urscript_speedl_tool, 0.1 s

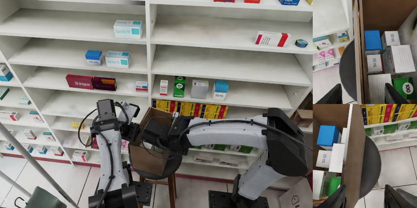R 70 669 427, 9 81 59, 97 8 -25, 41. L -93 667 484, 34 74 58, 91 -9 -41, 45. Camera 886, 0 73 68, 100 0 0

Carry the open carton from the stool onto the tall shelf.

speedl(in_tool([-0.015, -0.035, 0.007, 0.00, 0.00, 0.00]), a=5) # right
rq_move(151) # right
speedl(in_tool([-0.005, 0.002, 0.002, 0.00, 0.00, 0.00]), a=5) # left
rq_move(141) # left
